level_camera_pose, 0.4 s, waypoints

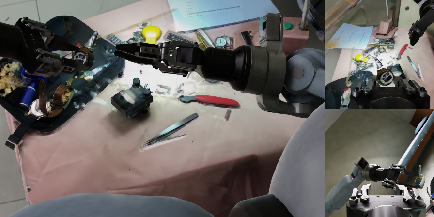R -47 639 578, -99 -15 4, -11 83 54, 56. L -123 716 630, 67 66 36, 40 8 -91, 39. Camera 848, 2 80 59, 100 -2 0
R488660394401485504489583554056 L469679408567566536540508409039

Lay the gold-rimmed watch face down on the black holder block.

R485661395403478490476583550055 L469668400582528550550508414025
